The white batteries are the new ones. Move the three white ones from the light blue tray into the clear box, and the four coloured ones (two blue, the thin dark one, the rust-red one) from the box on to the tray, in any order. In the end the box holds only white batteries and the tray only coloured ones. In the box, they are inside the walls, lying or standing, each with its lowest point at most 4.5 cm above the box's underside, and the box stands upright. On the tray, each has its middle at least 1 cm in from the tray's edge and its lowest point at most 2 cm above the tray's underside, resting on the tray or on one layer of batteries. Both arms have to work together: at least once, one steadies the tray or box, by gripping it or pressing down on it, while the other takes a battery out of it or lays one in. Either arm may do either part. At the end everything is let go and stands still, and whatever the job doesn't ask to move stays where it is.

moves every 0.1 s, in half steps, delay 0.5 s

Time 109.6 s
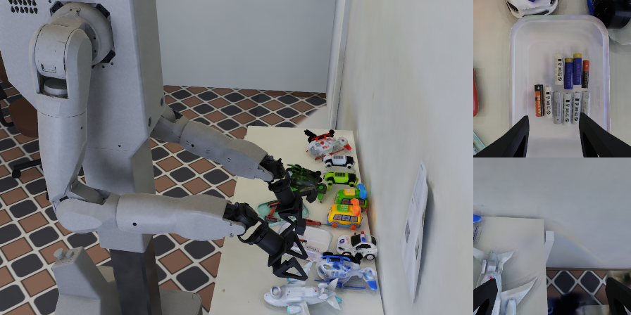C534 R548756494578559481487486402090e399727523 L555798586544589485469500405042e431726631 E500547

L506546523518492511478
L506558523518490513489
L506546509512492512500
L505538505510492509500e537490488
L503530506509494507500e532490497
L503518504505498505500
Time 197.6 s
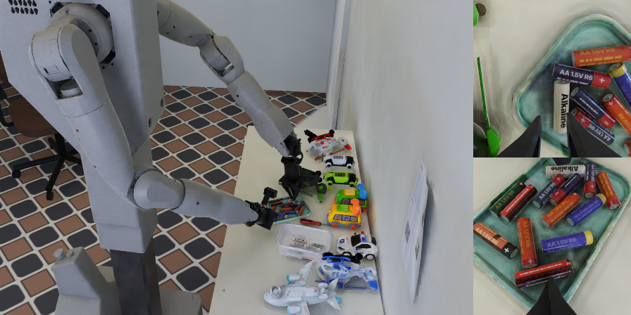C534 R534821619545565561581499441000e434722540 L557819646512599488448496415021e480692691 E500547

R485518484 L497506496
R483520484 L497506496
R483518484 L498506500
R485518484 L499508504e509494494
R485518484 L497512507e507496493
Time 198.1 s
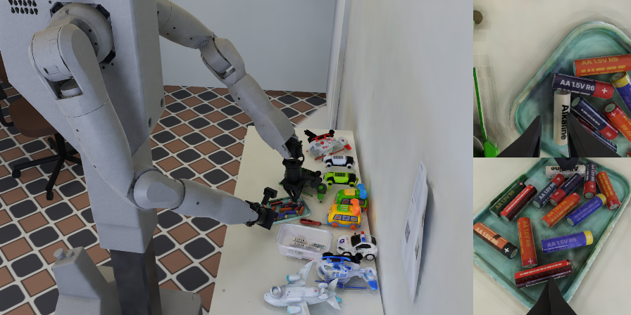C534 R534821619545565561581499441000e434722540 L558821645512599488448496415021e480693688 E500547

R483520484 L500500500
R485518484 L500500500500500500500
R483520484 L498502502
R483520484 L496502501
R483520484 L496502503
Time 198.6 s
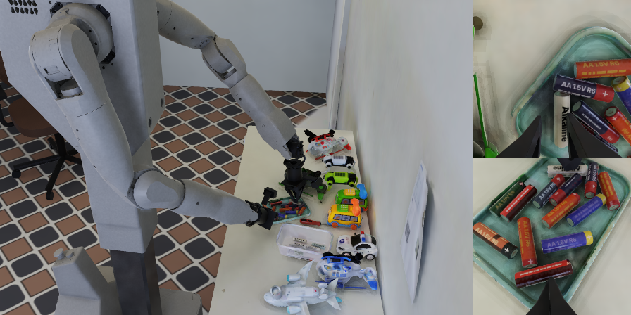C534 R534821619545565561581499441000e434722540 L559821645512598487448495415021e482693687 E500547

R485520484 L496502501
R483520484 L496498501
R483520484 L496494501
R483520484 L492494501500500500508
R483520484 L490496504500500500508
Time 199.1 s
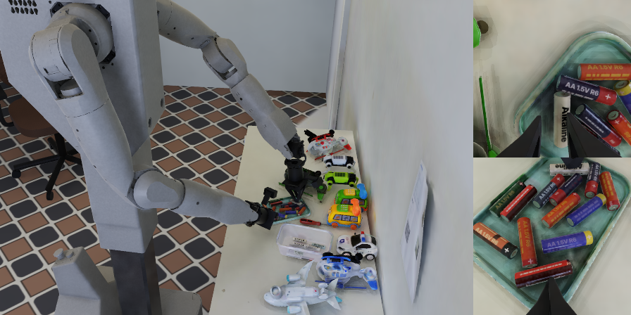C534 R534821619545565561581499441000e434722540 L560821645512598487448495415021e482692687 E500547

R483518484 L493498507500500500505
R483518484 L495500505
R485518484 L494502501
R483520484 L496506499
R483520484 L496508499
R483520484 L498508498
R483520484 L497510496
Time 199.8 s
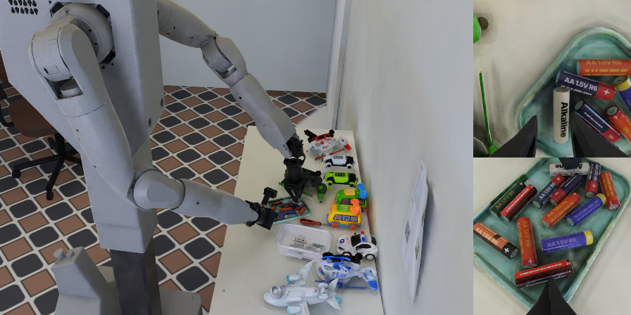C534 R534821619545565561581499441000e434722540 L559820645513598487448495415028e482692688 E500547

R485518484 L496512499
R483520484 L494514499
R483520484 L494514501
R483520484 L496508499
R483520484 L495504497
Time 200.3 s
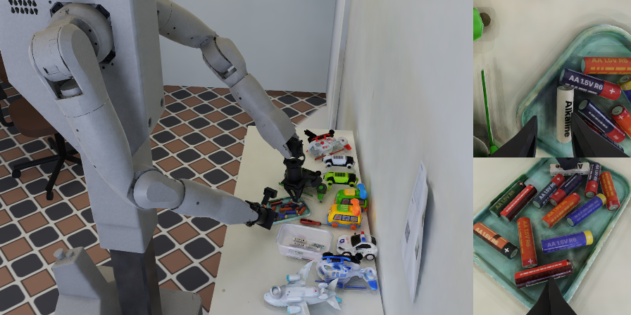C534 R534821619545565561581499441000e434722540 L559821646513598487448495415028e482692688 E500547

R483520484 L495502497
R483520484 L497502496
R483520484 L495502497
R483520484 L495502497
R483520484 L495502497
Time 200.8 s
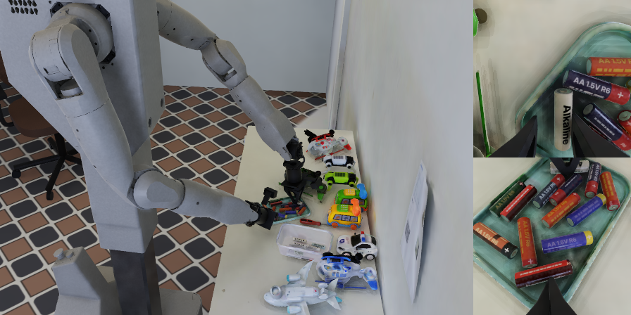C534 R534821619545565561581499441000e434722540 L559823646513598487448496414028e482694686 E500547

R483520484 L497502496
R483520484 L497502496500500502473
R483520484 L497500496500500502473
R483520484 L492498491498500502485
R483520484 L496496499498498500489
R483520484 L496496501500500500489
R483520484 L496498501500500502489
R483520484
R483520484 L501496504
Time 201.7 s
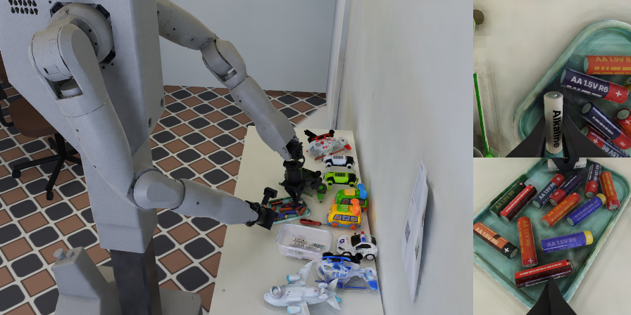C534 R534821619545565561581499441000e434722540 L559823646513598487447496415013e482694686 E500547

R481520485497500505500 L501496506
R483520484 L501496504
R483520484497500505500 L500496502
R484520486497500505500
R483520484495500505500 L502496502
R484518486495500505500
R484518486495500505500
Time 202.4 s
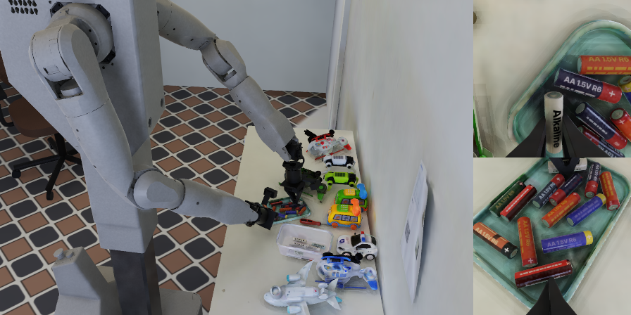C534 R534821619545565561581499441000e434722540 L559823645512598487447495415013e481694686 E500547

R484518486495500505500
R483518484495500505500 L500478500
R484518486495500505500 L500456502
R483518484495500505500 L503420504
R484518486497500505500 L510390511
R484518486497500505500 L514370498499494496490
R484520486497500505500 L514368488501490496490
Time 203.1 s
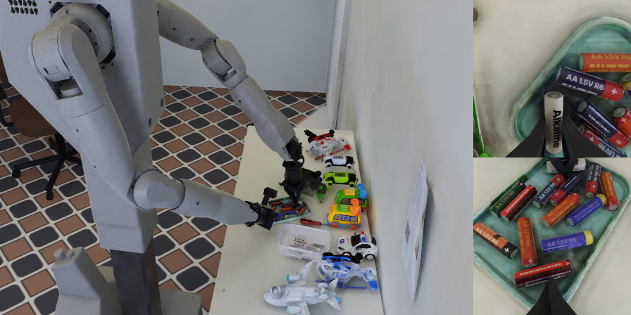C534 R534821619545565561581499441000e434722540 L558823646512598487447495415013e481693687 E500547

R484520486497500505500 L510408438500490498490
R483518484495500505500 L507446395500492498490
R484518486495500505500 L505480357498494498490
R486518486495500505500 L498494338496496501490
R484518486495500505500 L497504346498494500490
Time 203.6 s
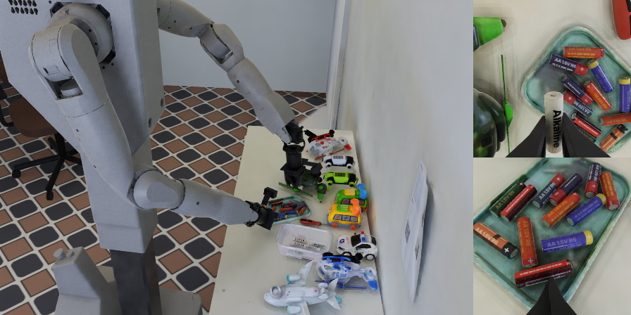C534 R534821619545565561581499441000e434722540 L558801645512599488450496413013e480685699 E500547

R484518486495500505500 L503504356500494500490e535530407
R484518486495500505500 L508502361500492500490e537522403
R486518486497500505500 L516496360500492498490
R484518486497500505500 L525496356497490494490
R484518486497500505500 L519508357499492496490
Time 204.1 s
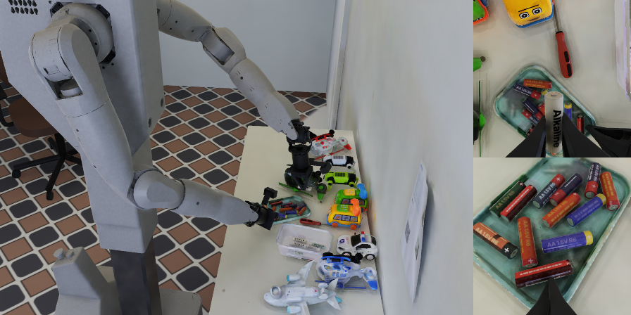C534 R534821619545565561581499441000e434722540 L562790620516598491458498409013e483687692 E500547

R486516486495500505500 L506546398500492498490
R486516486495500505500 L503570431500492498490e506518400
R486516486497500505500 L501570467e504510428
R486516486 L501558496
R486516486 L511524502
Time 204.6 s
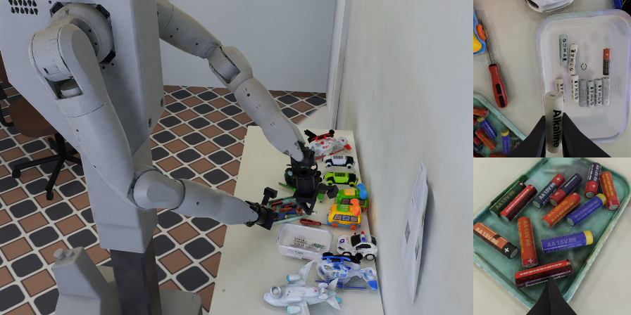C534 R534821619545565561581499441000e434722540 L563793590516598493465499406013e489695669 E500547

R486518486 L508504501
R486518486 L503496495
R486516486497500505500 L503496495
R486516486495500505500 L503496495
R486516488495500505500 L503496495
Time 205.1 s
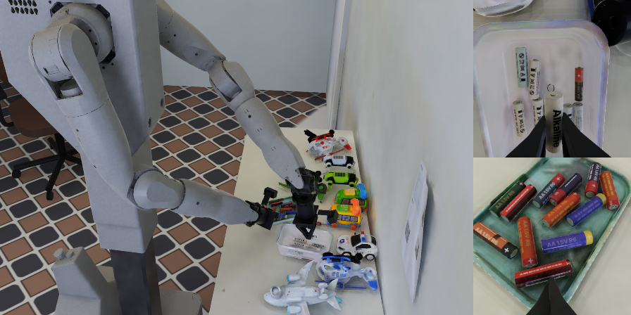C534 R534821619545565561581499441000e434722540 L563807578516598494469499405013e490699651 E500547

R486516486497500505500 L504496497
R486516486 L504496497
R486516486 L502496498
R486516488
R486516486
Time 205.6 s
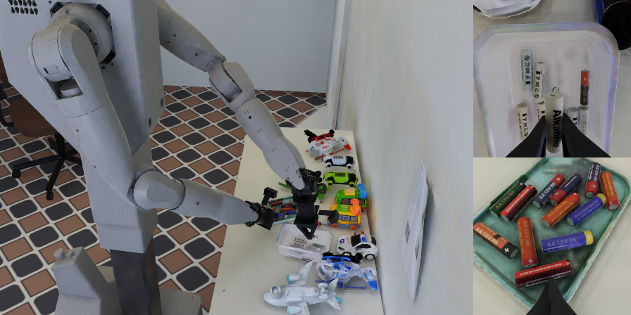C534 R534821619545565561581499441000e434722540 L563808579517598495469500405013e490699650 E500547

R486516486
R486516486497500505500
R486516486 L505522495
R486516486 L513546492
R486516486 L514560490502500502490
R486516486497500505500 L511560482
R486516486 L510542484
R486516486 L506524487502502500490
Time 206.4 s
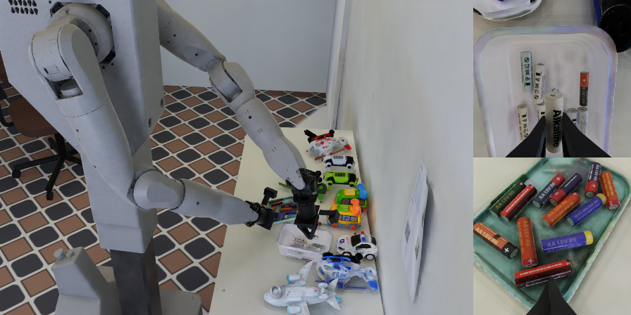C534 R534821619545565561581499441000e434722540 L564808578517598494469499405013e490699648 E500547

R486516486 L500518490
R486516486497500505500 L503518504
R486516486 L503512506502498500514
R486516486497500505500 L501504506502498502510
R486516486 L498500498500500502508
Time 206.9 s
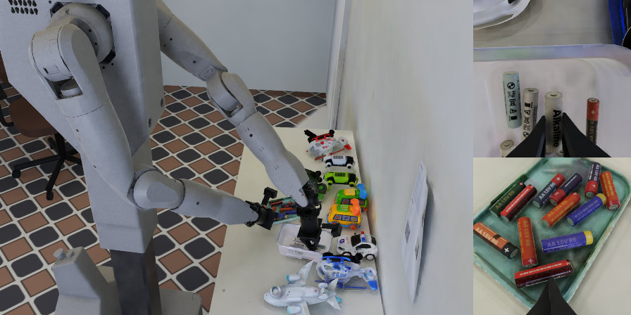C534 R534821619545565561581499441000e434722540 L567821576516598494469499405013e489701631 E500547

R486516486
R486518486497500505500 L501500504
R486516486 L499500506
R486516486 L499500504
R486516486495500505500
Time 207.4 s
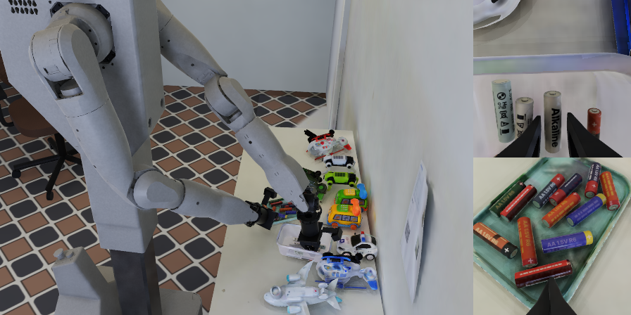C534 R534821619545565561581499441000e434722540 L567823576516599494469500405022e487701623 E500547

R486516486495500505500
R486516486
R486516486
R486516486
R486518486
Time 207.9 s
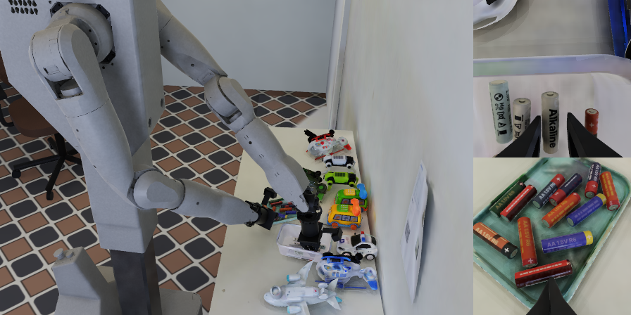C534 R534821619545565561581499441000e434722540 L567824575516599494468500405022e487700623 E500547

R486518486
R486518486 L500476502498500498500
R486518486 L500452502493502497500
R486518486 L498434502477506496500e518494647
R486518486 L498428511468508491500e510490660
R486518486 L486448502462510490500e496496636
R486516486 L476466488462510490500e486502602
R486516486 L465490483470510493500e480508566
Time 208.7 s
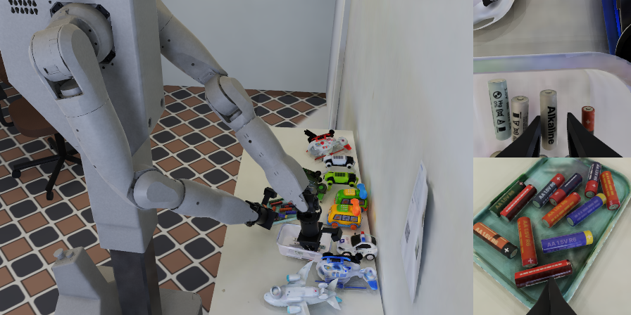C534 R534821619545565561581499441000e434722540 L567821574517598494467499406022e488700627 E500547

R486518486 L470506493485504496500
R486516486 L482512491494502499495
R486516486 L492514489498500500495
R486518486 L497516492
R486518486 L496514490
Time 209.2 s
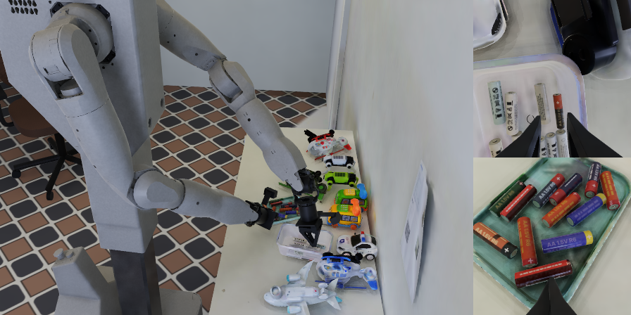C534 R534821619545565561581499441000e434722540 L566810572522593469460479410022e490699652 E500547

R484516486 L496512490
R486516486 L497514492
R484518486 L495514493
R486518486 L493508495
R486518486 L493504495
